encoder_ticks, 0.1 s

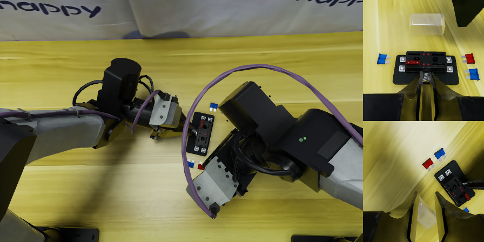R joints 45 90 59 -46 -29 -86, 184 -53 67, -21 48 -85, 74 65 19, 24. L joints -27 114 44 29 70 39, 257 9 23, -20 -95 -23, -98 20 1, 10. Camera 138 16 605, 23 3 -97, 3 -100 -2
2557,3072,2715,1528,1717,1069,24,1745,3349,2548,2380,2847,2492,10

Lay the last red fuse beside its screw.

2488,3022,2640,1683,1587,1179,23,1746,3354,2539,2370,2820,2487,0
